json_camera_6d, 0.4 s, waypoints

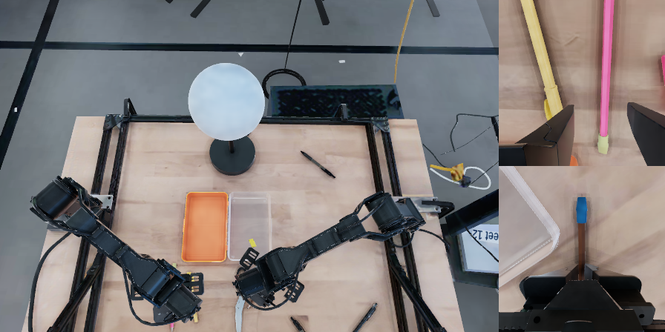R 54 318 998, -8 39 92, 82 55 -16, 6. L -206 332 941, -1 41 91, -100 6 -4, 37. Camera 1051, 1 -42 -91
{"right": {"position": [0.054, 0.318, 0.998], "rotation": [0.567, -0.740, 0.362, 0.820, 0.549, -0.162], "gripper": 0.006}, "left": {"position": [-0.206, 0.332, 0.941], "rotation": [0.075, 0.908, -0.412, -0.997, 0.063, -0.043], "gripper": 0.037}}

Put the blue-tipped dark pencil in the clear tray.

{"right": {"position": [0.054, 0.299, 0.964], "rotation": [0.567, -0.741, 0.360, 0.820, 0.548, -0.163], "gripper": 0.000}, "left": {"position": [-0.206, 0.332, 0.940], "rotation": [0.076, 0.908, -0.412, -0.997, 0.065, -0.043], "gripper": 0.036}}
